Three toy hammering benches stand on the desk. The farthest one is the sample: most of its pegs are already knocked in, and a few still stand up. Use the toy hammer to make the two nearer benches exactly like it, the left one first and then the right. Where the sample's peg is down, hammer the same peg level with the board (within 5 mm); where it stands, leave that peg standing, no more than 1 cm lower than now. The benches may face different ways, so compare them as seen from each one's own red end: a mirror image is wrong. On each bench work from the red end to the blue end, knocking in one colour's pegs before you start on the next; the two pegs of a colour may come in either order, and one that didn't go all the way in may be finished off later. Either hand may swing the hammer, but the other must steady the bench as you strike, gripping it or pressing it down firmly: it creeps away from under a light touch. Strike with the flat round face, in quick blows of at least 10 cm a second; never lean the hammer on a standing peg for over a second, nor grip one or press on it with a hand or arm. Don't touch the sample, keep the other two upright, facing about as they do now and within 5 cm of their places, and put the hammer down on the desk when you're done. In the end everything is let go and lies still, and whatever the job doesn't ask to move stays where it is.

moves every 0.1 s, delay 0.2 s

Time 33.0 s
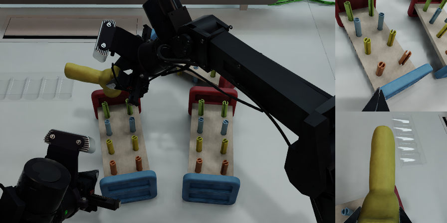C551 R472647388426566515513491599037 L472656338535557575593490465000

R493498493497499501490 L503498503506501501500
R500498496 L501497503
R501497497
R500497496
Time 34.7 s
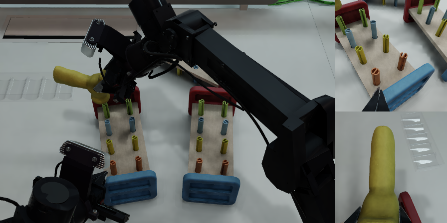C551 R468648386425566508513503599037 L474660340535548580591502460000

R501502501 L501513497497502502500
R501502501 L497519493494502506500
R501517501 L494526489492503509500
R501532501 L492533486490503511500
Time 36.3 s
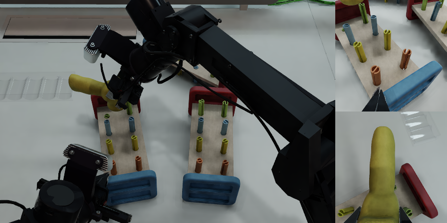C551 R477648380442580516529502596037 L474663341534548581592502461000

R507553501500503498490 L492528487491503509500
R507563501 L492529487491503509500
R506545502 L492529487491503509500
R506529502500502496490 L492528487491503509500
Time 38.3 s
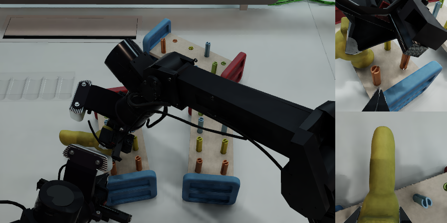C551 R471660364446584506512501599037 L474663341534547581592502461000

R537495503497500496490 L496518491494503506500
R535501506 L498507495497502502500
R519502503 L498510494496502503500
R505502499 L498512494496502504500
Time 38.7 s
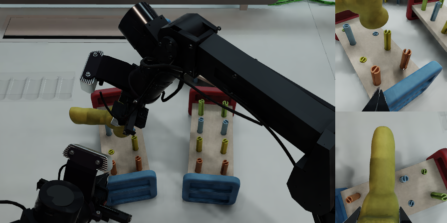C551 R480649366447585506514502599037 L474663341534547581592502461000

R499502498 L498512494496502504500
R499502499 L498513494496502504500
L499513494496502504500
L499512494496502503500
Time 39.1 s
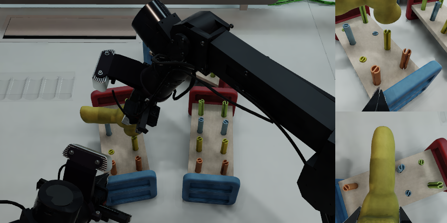C551 R483649366448585505513502599037 L474663341534548581592502461000

L498512494496502503500
L498511495496502503500
L498510495496502503500
L499510495497501503500
L499509496497501503500
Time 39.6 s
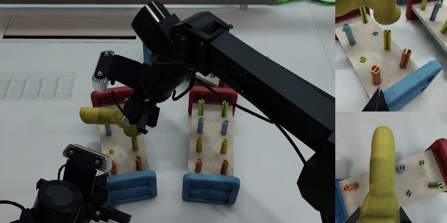C551 R483649366448585505513502599037 L474663341534548581592502461000

L499507496498501502500
L499508496498502502500
L499508496498501502500
L499507496497501502500
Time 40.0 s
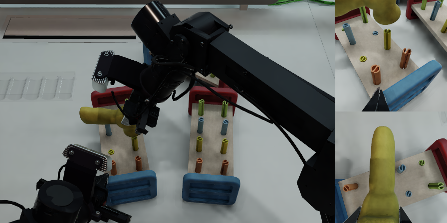C551 R483649366448585505513502599037 L474663341534548581592502461000

L499507496497501502500
L499508496497502502500
L499508496498502502500
L499508496498502502500
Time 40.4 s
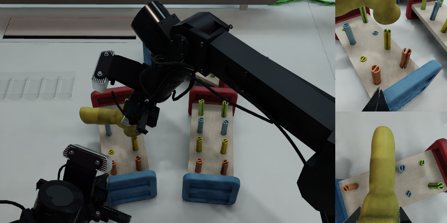C551 R483649366448585505513502599037 L474663341534548581592502461000

L499507496497501502500
L499508496497501502500
L499508496497501502500
L499508497498501502500
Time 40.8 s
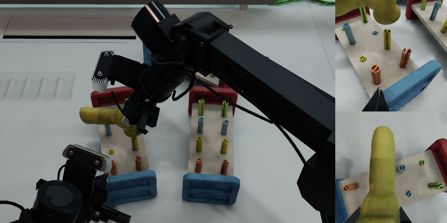C551 R483649366448585505513502599037 L474663341534548581592502460000

L499508496498501502500
R500515501 L496518493495502506500
R500530501499499499490 L493528489491503510500
R503548499 L493527489492503509500
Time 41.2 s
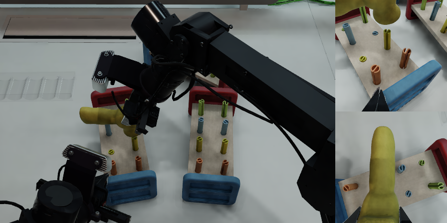C551 R483650366448585505513502599037 L474663341534548581592502460000

R505557498 L493526489492503508500
R506544498 L494524490493503507500
R505525499499501497490 L494524490492503508500
R503485500498501496490 L494524489492503508500
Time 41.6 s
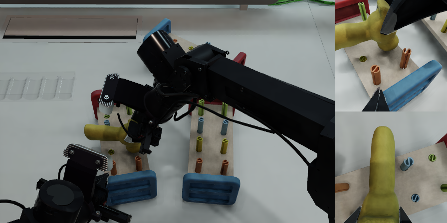C551 R483662366446584505511501599037 L474663341534548581592502461000

R500456502497501495490 L494524489492503508500
R494451489497489503490 L494524489493503507500
R491463475497478510490 L494524489493503507500
R490488466495472512490 L494524490493503507500
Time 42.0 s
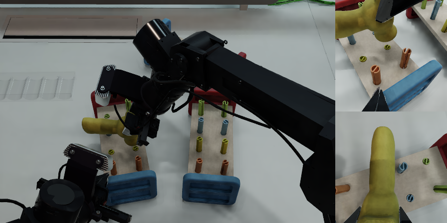C551 R483658367447585505511501599037 L474663341533548581592502461000

R488495469497471513490 L494524490492503507500
R488500473498473513490 L494523490492503507500
R489502474497475512490 L495524489492503508500
R494515483498485508490 L495524489493503508500
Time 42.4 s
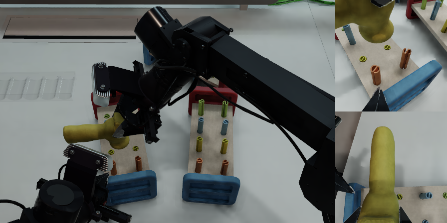C551 R478648357435574483478503597037 L474663341534548581592502460000

R498529491498493504490 L493525489493503507500
R502548497 L494524489493503507500
R504556499 L494524489492503507500
R503545500 L494524489492503508500
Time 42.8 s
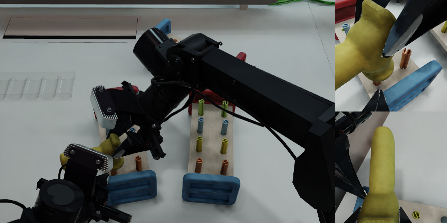C551 R476656351433568470461503592037 L474663341534548581592502461000

R503527499499500496490 L494524489492503508500
R501485500499501495490 L494524489492503507500
R498455500499501495490 L494524489493503507500
R515435508498500498490 L494524489493503507500
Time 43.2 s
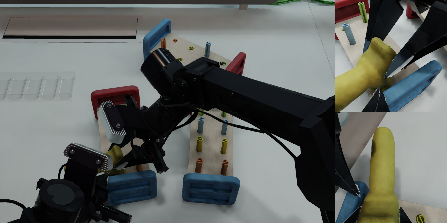C551 R476664352431566470460500592037 L474663341533548581592502461000

R533434516497500500490 L494523489493503507500
R542467518494500499490 L497513493495502504500
R539494515494500498490 L500503497498501500500
R520506504494498499490 L499507496
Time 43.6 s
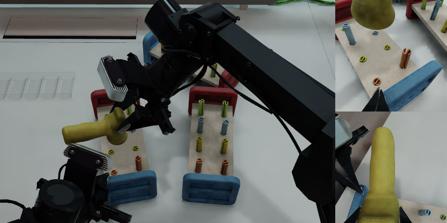C551 R481640358431567473461497592037 L474663341534548581592502461000

R506502497496498500490 L499508496498502502500
R499498494497499502490 L499507496498502502500
R498499496497499501490 L499508496498501502500
R499498497 L499508496497501502500
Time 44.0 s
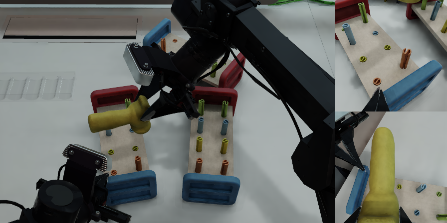C551 R489641362432567471461501592037 L474663341534548581592502461000

R499498497 L499507496497501502500
R500501497 L499508496497501502500
L499508496498502502500
L499507496498502502500
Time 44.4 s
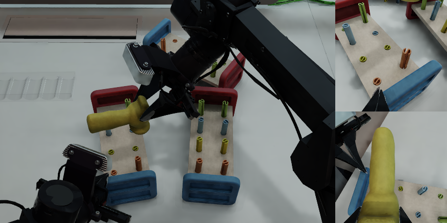C551 R489640361432567470461502592037 L474663341534548581592502460000

L499507496498501502500
L499508496497501502500
L499508496497501502500
L499508496497501502500
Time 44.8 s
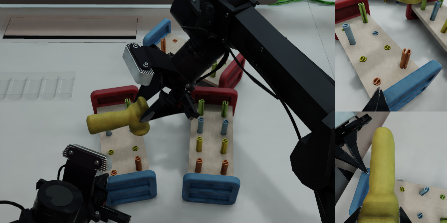C551 R489640361432566468460503592037 L474663341534548581592502460000

L499508496498501502500
L500498498499501501500
L500488500500500500500
R515504513501510498490 L517484501500501500500
R530509526501519496490 L535480502501502499500
R543508542503528495490 L554479504502504495500
R548507549505532494490 L562481507504503493500
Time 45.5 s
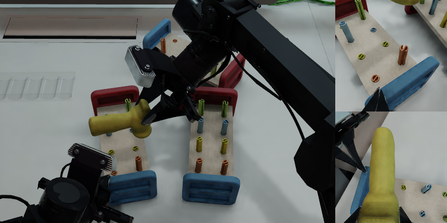C551 R491642362431567471465505594037 L477663340533553578591505458000

R549507549504534494490 L567473511506501491500
R548506548504535495490 L569465512507500489500
R540506541503530497490 L556467511507499489500
R533506535504525499490 L543475509506499490500
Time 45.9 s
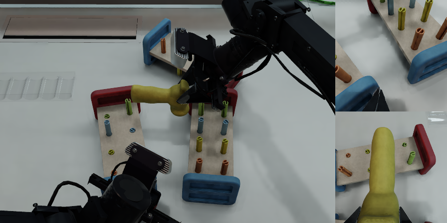C551 R509646378430572500504504600037 L499663339538557573586507450000

R518503521503515499490 L524478509506498491500
R508498511503507499490 L513476509505497491500
R502496505503503499490 L508474510505496491500
R502496504503502499490 L507476509505496491500
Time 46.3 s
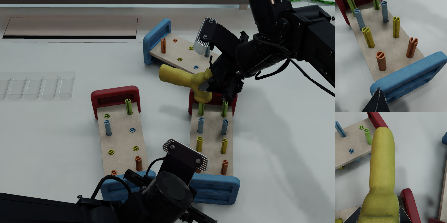C551 R519649388434573518529503596037 L511663340541556572585506447000

R502497504503502499490 L506478509505496491500
R502497504502502499490 L506478509505496492500
R501498503 L506481507504498493500
R501499501 L503488504503499495500
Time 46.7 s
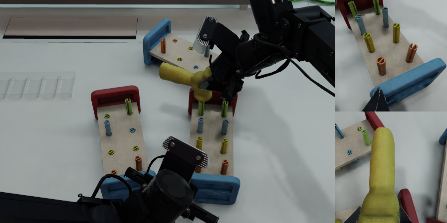C551 R519649388434573520530502595037 L512661341541553574586505448000

R500498501 L501493502502499497500
L500496501
hold
hold
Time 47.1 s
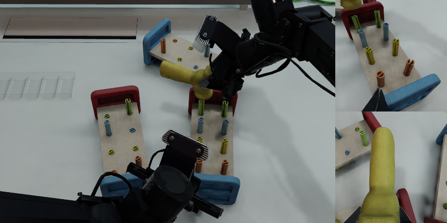C551 R520648389435573521531500595037 L513657342543549576587502450000

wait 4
R500500500499500500490 L501508500
R500501500497499500490 L502517501
R500502499497499500490 L502520500
R500504498 L501517500
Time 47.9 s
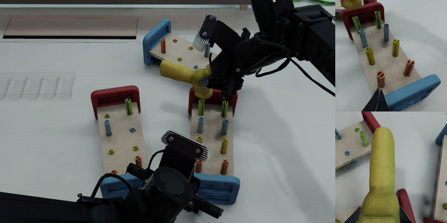C551 R519647389435573521531500595037 L513658342543548577587502450000

R500504498 L499516498498501503500
R500503499 L496519496496502507500
R500518499 L493525494495502510500
R500532499 L491532492493503512500
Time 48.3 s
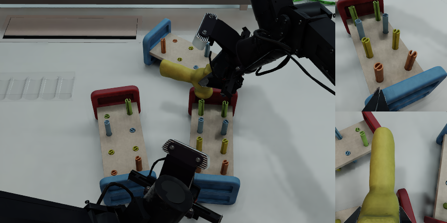C551 R520648389435573520531502595037 L513663342543548577587502450000

R502551497 L491531492493503512500
R504559496 L491530492493503511500
R504545497 L491529492494503511500
R503525498499501497490 L491529492494503510500
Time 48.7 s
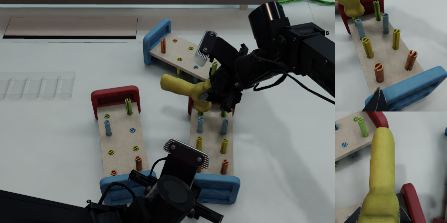C551 R520659388433572519530503595037 L513663342542548577587503451000

R501485501498501495490 L491529492493503510500
R499454504498502495490 L491529492493503510500
R511451489496512493490 L492528491494504510500
R523467472493523490490 L492527491494504510500
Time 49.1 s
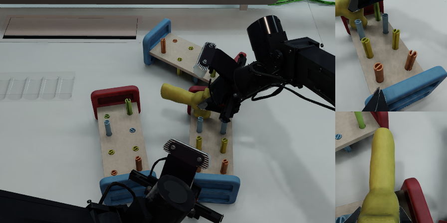C551 R520661389434572519530502595037 L513663342542548577587503451000

R528491466490528488490 L492527491493504510500
R526500472492527489490 L492528491493504510500
R517519485495517493490 L492528491493504510500
R509533495498508496490 L492527491493504510500
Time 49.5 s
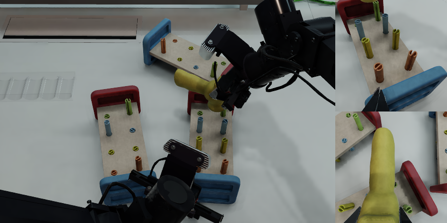C551 R527648380448580529552503585037 L513663342542548577587503451000

R505550498500503498490 L492527491493504510500
R505557496 L492528491493504510500
R506543496 L492528491493504510500
R506523496498501498490 L492528491493503510500
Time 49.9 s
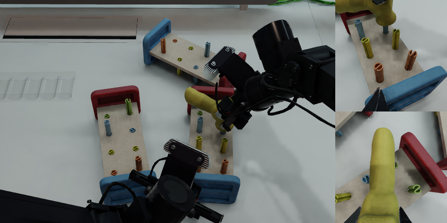C551 R529657376454583532561502580037 L513663342542548577587503451000

R504485499496501497490 L492527491493504510500
R502456502496501496490 L492527491494504510500
R484452489498492497490 L492528491494504510500
R468466473499483499490 L492527491493503510500
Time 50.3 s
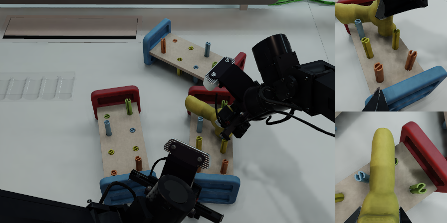C551 R530664376454582533561502579037 L513663342541548577587503451000

R465491464497480498490 L492527491493503510500
R468497470499482499490 L492528491494504510500
R483514484500490500490 L492528491494504510500
R493529494501496500490 L492527491494504510500
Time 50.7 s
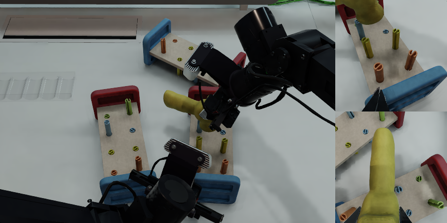C551 R520649370450583524548503588037 L513663343541549577587503451000

R503548497 L492527491493504510500
R506556497 L492527491493504510500
R507543497 L492528491493504510500
R507524497498500497490 L492528491493504510500
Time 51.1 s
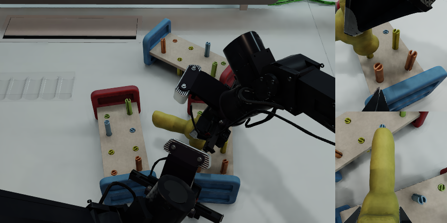C551 R516657365447582520539503592037 L513663343542548577587503451000

R504486499497501496490 L492528491493504510500
R502457502497501495490 L492527491493504510500
R515453501498501497490 L492528491493504510500
R530466497 L492528491494503510500
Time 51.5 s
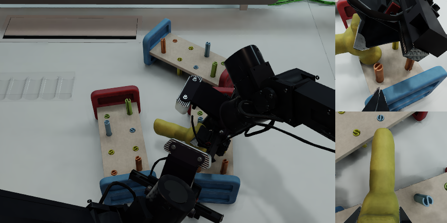C551 R516661365447582520539502592037 L513663343541548577587503451000

R537490491497500498490 L495517494496503505500
R531497493 L498506497498502501500
R515500495 L498508496497502502500
R506502496 L497510497497501504500
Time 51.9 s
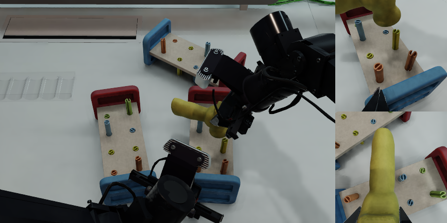C551 R526649366448583521541502591037 L513663343542548577587503451000

R500501497 L497510497498501504500
R500500497 L496510497498501504500
R500500498 L497510497498501504500
R500500498 L497510497498501504500
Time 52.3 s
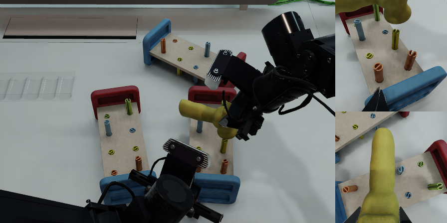C551 R529649365448583520540503592037 L513663343542548577587502451000

L497510497498501504500
L497509497498501504500
L497508498498501503500
L498508498498501503500
L498508498498501503500
L498508497498501503500
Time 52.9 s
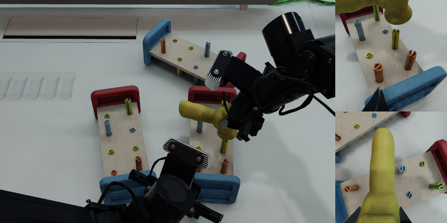C551 R529649365448583520539503592037 L513663343542548577587502451000

L498508497498501503500
L498508498498501503500
L497508498498501503500
L498508498498501503500
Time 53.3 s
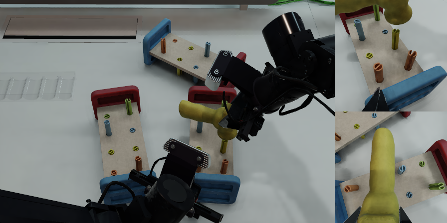C551 R529649365448583520539503592037 L513663343542548577587503451000

L498508497499501503500
L498508497499501502500
R500515501501499500490 L494518495496502506500
R499529501 L491528492494503511500
R502546500 L491527492494503511500
R503555498 L492526492494503510500
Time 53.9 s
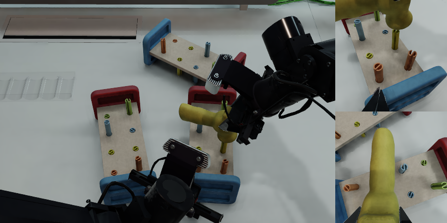C551 R529651364448583519539503592037 L513663343542548577587502451000

R505542498 L492526491494503509500
R505522498499501497490 L492525491494503509500
R503484501498501496490 L493525492495503509500
R501456504497501495490 L493525492495503509500
